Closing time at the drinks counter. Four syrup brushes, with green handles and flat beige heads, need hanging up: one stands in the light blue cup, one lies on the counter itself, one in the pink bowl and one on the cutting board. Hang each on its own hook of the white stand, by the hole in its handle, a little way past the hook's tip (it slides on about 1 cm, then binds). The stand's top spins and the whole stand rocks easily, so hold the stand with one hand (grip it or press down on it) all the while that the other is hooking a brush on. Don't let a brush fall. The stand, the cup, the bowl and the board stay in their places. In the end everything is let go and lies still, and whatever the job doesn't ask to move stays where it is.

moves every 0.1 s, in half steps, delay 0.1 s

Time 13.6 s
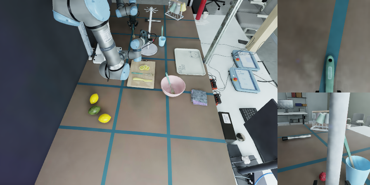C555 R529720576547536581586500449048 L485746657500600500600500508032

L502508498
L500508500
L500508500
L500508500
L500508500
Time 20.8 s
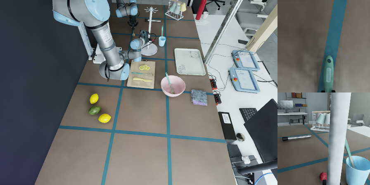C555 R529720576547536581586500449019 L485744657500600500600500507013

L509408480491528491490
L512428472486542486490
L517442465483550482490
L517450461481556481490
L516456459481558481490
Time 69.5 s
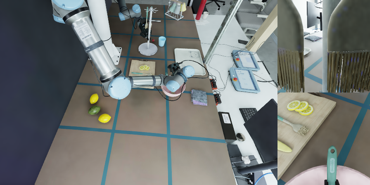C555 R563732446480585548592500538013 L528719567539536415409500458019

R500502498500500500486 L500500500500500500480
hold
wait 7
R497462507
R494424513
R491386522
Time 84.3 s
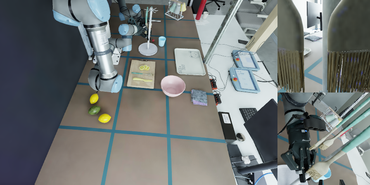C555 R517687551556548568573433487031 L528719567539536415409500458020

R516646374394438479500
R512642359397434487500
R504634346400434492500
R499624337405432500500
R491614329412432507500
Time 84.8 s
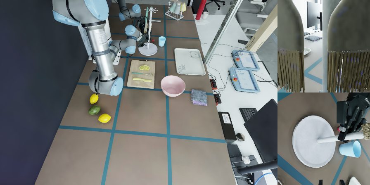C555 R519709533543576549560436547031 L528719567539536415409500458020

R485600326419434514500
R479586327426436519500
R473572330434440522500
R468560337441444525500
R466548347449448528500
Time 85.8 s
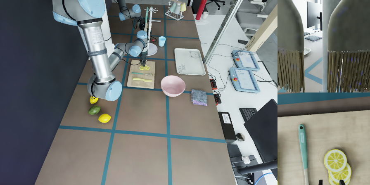C555 R512730487508600506521493598031 L528719567539536415409500458020

R482504448490484514500
R487502467493490509500
R493500481497494505500
R497498490
R497498496
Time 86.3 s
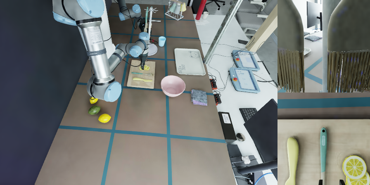C555 R509731480500600500513500599031 L528719567539536415409500458020

hold
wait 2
R480526499
R438578493
R416604490
R424594491
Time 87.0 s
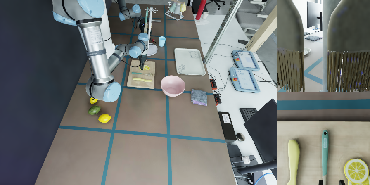C555 R507734479500600500512500599031 L528719567539536415409500458020

R444568492
R467540495
R484522498
R492512499
R496506501
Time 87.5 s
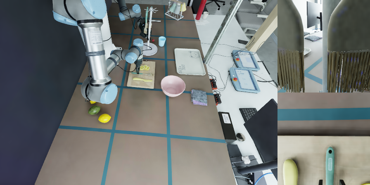C555 R499743478500600500512500599031 L528719567539536415409500458020

R500502500
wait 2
R504498499
R504496499
R504496499
R502498502
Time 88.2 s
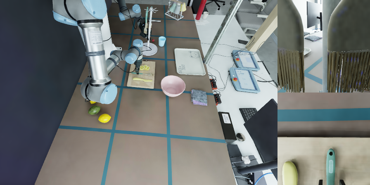C555 R498744478500600500513500599031 L528719567539536415409500458020

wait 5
R498502498
R498504498
R500506498
R500508498
R500510498
R500508498
R500508498
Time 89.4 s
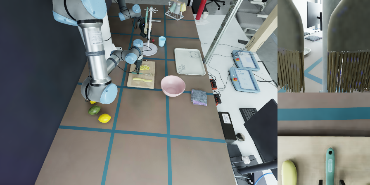C555 R499745478500600500512500599031 L528719567539536415409500458020

R500508498
R500508498
R500508498
R500508498
R500506498
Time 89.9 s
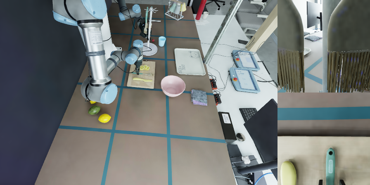C555 R499746478500600500512500599031 L528719567539536415409500458020

R500506498
R500504498
R500504498
R500504498
R500504498
R500504500
hold
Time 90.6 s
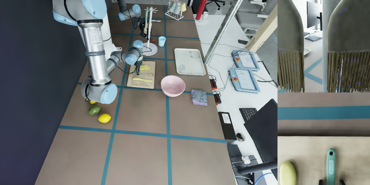C555 R499747478500600500513500599031 L528719567539536415409500458020

R500504500
hold
hold
R500500500
hold
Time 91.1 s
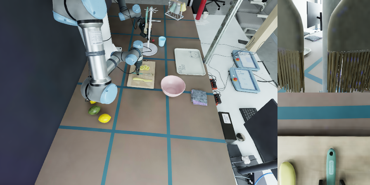C555 R499747478500600500513500599031 L528719567539536415409500458020

R500498500
R500496498
R498494498
R498492498
R498490500
R500490500
R500494502
hold
R500498500500500500469
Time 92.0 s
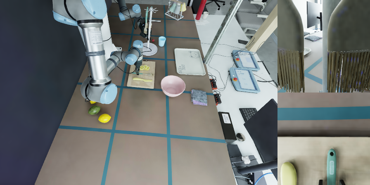C555 R498746478500600500513500599031 L528719567539536415409500458020

R500498502500500500469
R500498502500500500468
hold
R500498502500500500483
R500498502500500500486
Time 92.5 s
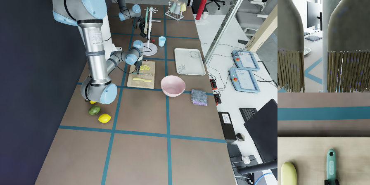C555 R498746478500600500513500599013 L528719567539536415409500458020

R500498502502500500486
R502498502502500500486
hold
hold
hold
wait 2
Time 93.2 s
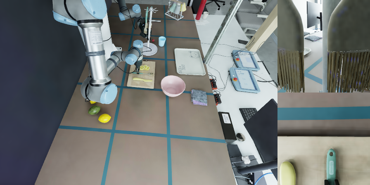C555 R499746478500600501513499599013 L528719567539536415409500458020

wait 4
R498466498498498500490
R498432498
R498396500
R498372502
R505380521509508509490
R512392543520518515490
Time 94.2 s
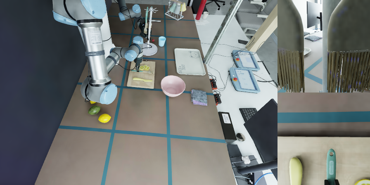C555 R498736477500600500512500599013 L528719567539536415409500458020

R519408560529528522490
R522418572536534527490
R524422579539536529490
R526426581541538530490
R526426583541538530490
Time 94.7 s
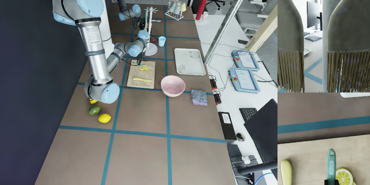C555 R501723486490598515527488596013 L528719567539536415409500458020

R528426583541540532490
R528426583541540532490
R528426581541540532490
R526426581541538532490
R526426581541538532490
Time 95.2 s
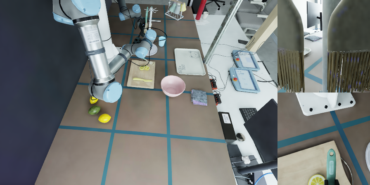C555 R505712498480590538549475584013 L528719567539536415409500458020

R526426579541538530490
R526426579543538530490
R522434570536534527490
R519444560532530524490
R515452550527524520490
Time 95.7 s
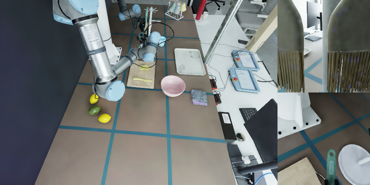C555 R509702510477576560569469566013 L528719567539536415409500458020

R515456546525522519490
R514460542523520517490
R514460542523520517490
R514462542523520517490
R514462542522520515490
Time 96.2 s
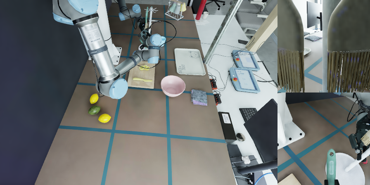C555 R511696516478565572579469553013 L528719567539536415409500458020

R520452552527524518490
R521444562532528524490
R524436569536532527490
R525432575539536531490
R526428579541538530490
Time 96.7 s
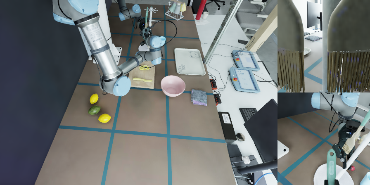C555 R514689524483552583588471537013 L528719567539536415409500458020

R526426581541538532490
R526426581543540532490
R528426581543540532490
R528426581543540532490
R528426579543540532490
